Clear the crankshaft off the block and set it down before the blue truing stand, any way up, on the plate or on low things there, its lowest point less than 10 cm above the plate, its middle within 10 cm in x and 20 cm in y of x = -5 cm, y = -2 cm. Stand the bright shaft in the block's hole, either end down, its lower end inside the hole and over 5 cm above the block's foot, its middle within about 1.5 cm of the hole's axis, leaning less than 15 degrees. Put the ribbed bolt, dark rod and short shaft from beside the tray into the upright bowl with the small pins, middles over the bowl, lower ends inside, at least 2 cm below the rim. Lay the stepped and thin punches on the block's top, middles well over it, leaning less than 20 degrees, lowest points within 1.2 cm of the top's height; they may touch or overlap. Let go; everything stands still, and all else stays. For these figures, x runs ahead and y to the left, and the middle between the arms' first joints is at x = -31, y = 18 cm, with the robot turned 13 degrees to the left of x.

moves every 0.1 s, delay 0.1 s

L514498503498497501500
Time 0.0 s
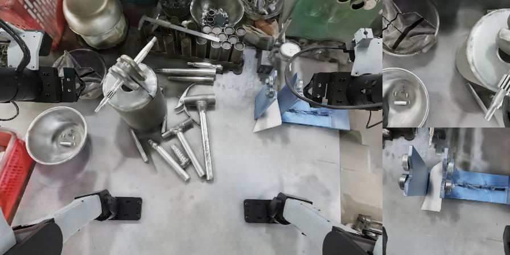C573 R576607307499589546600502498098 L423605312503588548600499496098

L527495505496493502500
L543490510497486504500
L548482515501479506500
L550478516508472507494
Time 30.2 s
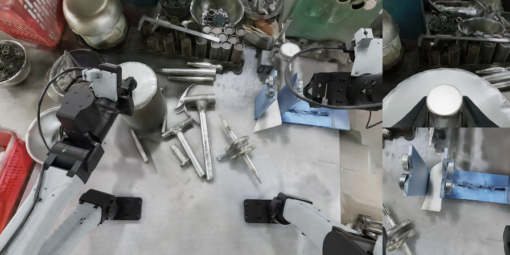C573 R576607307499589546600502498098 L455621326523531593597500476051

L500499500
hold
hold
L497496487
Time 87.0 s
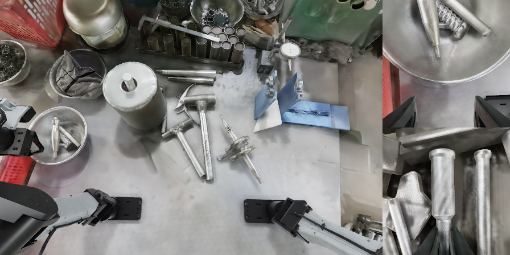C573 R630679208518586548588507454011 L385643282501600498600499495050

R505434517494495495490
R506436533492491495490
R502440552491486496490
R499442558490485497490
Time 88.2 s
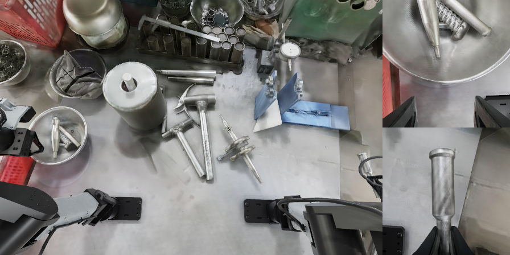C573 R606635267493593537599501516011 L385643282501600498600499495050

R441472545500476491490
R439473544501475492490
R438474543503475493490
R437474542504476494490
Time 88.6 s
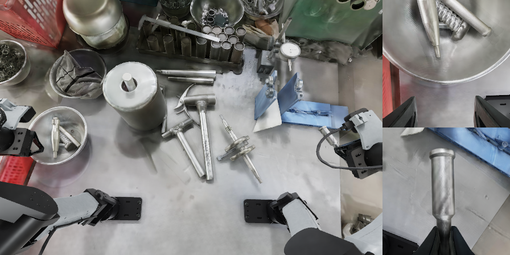C573 R586630282485593533588497548011 L385643282501600498600499495050

R436474540506480495490
R437473540508483496490
R435475538508488499490
R434476537508491500490
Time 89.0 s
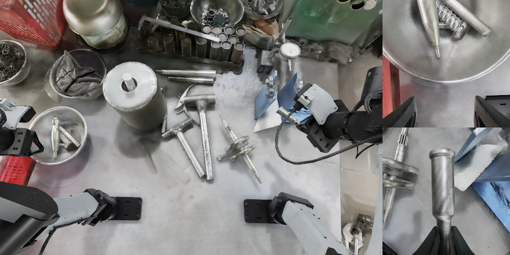C573 R561625295477592531569493572011 L385643282501600498600499495050

R432475534508495502490
R431474533508497503490
R429473530508500504490
R428473529509501506490
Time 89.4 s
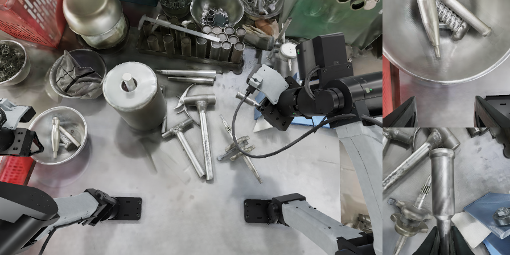C573 R532621307468589532557491582011 L385643282501600498600499495050

R427473526508504507490
R427472525508505509490
R425471525508507510490
R425471525507509511490
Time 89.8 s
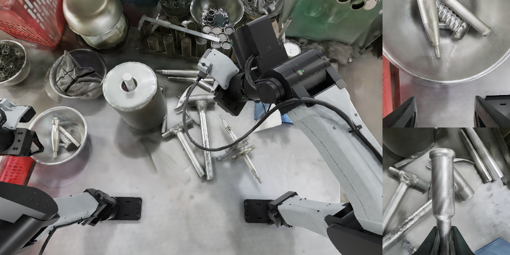C573 R508618314462586534556492583011 L385643282501600498600499495050

R427470524506510512490
R429470524506511513490
R437474523506512513490
R444479522506513513490
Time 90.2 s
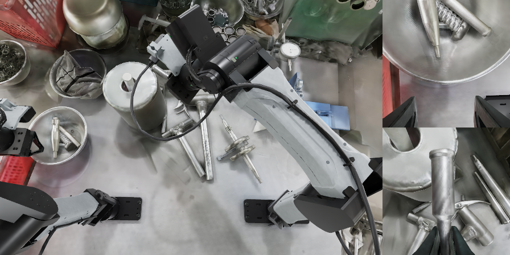C573 R482616320454581537560498580011 L385643282501600498600499495050

R457490519503511507490
R466497518502509503490
R474505516501506498490
R480510514501504495490
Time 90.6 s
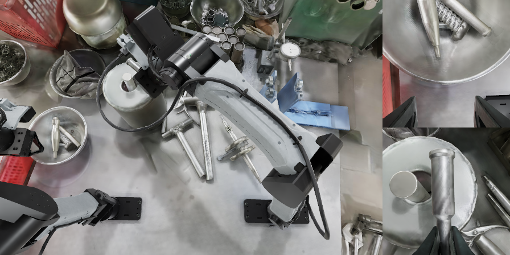C573 R468621325455581537565502576011 L385643282501600498600499495050

R484510513502503495490
R487510512503502496490
R492502510504502497490
R495496509504502498490
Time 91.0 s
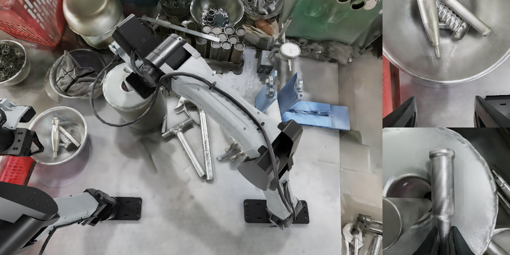C573 R464630327460586533566501575011 L385643282501600498600499495050

R499496509503502499490
R502496510502502501490
R503496508
R502496506
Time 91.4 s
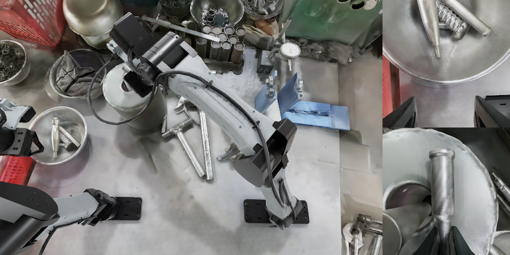C573 R463630328460586533566501575011 L385643282501600498600499495050

R502496507502502500490
R502496507502502500490
R502495507502502500490
R502495507502502500490
R502495507503502500490
R502496506503502500490
R502496506502502500490
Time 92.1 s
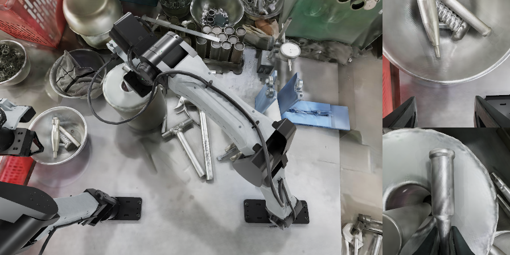C573 R463630328460586533566502575011 L385643282501600498600499495050

R502496506
R502496506503502500490
R502496507503502500490
R502496506
R502496506
R502496506
R502496506
R502496506503502500490
R502496506
R502496505
R502496504
R502496505
R502496505
R502496504
R502496505
R502496505
R502496505502501500514
R502496504502501500506
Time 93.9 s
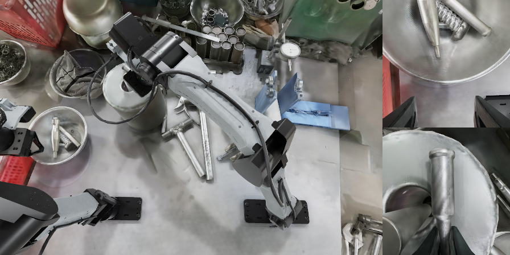C573 R463630328460585533566502575013 L385643282501600498600499495050

R502496504
R502496504
R502496504
R502496504
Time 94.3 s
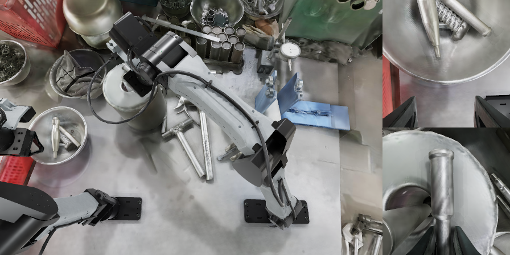C573 R463630328460585534566501575017 L385643282501600498600499495050

R502496504
R502496504
R502496504
R505481501504501502505
R507466499506501505505
R513448494509501508500
R519431490511501512500
R541435485509507511500
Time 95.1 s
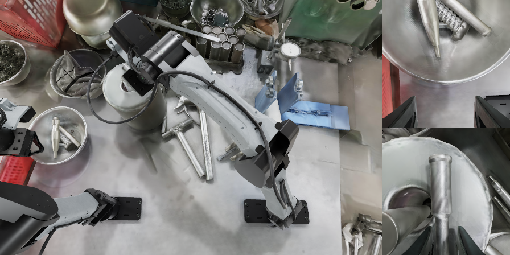C573 R464622328457582538567501575021 L385643282501600498600499495050

R558452482504513508500
R576481480498519503500
R584498481496524502500
R589507481495527501500
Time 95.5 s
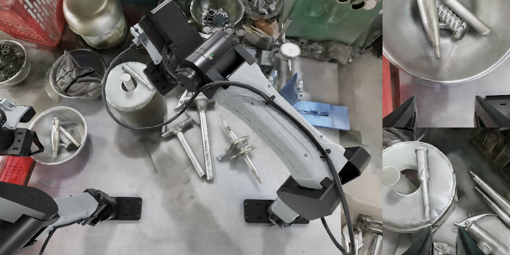C573 R485613322459579545577504563021 L385643282501600498600499495050

R589506481495530502500
R589505481496532503500
R589506480496533503500
R589509477496536503500
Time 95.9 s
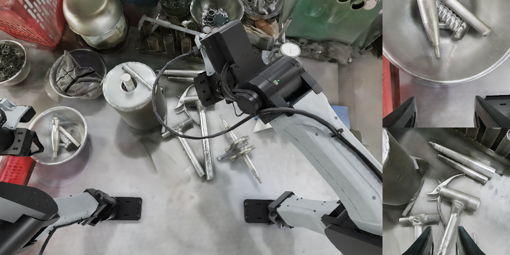C573 R514616316474581552593508535021 L385643282501600498600499495050

R588511476496538502500
R588512473497541502500
R588513472497543502500
R586514468498545503500
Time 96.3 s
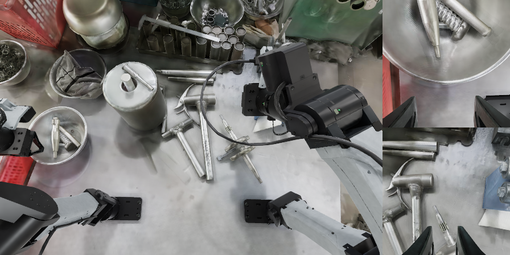C573 R543620308495584554599511493021 L385643282501600498600499495050

R584514466498547503500
R580515463499549502500
R576515462499550502500
R572516461499550502500
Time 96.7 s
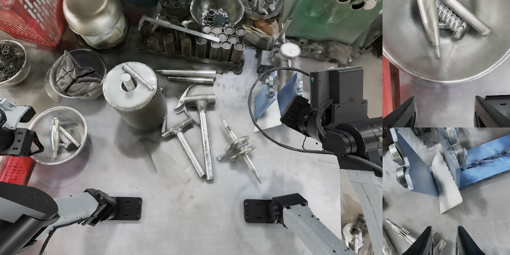C573 R570624297520585548582513444021 L385643282501600498600499495050

R569515460499550501500
R564515458499550501500
R562515456499550501500
R561515455500549500500
